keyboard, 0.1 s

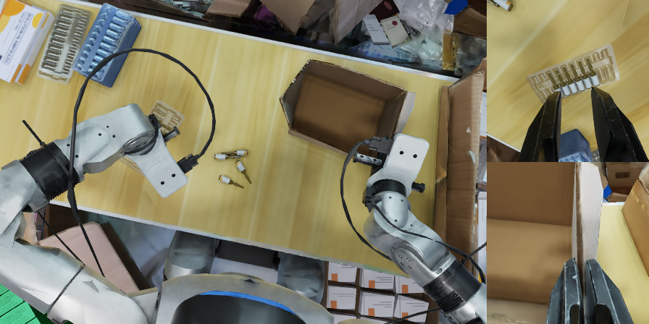R 244 731 102, 23 58 78, 96 -2 -26, 3. L -149 745 92, 0 100 -2, -83 -2 -56, 21. Camera 866, 0 100 9, 100 0 0

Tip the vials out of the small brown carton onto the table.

R> x3 L> x1
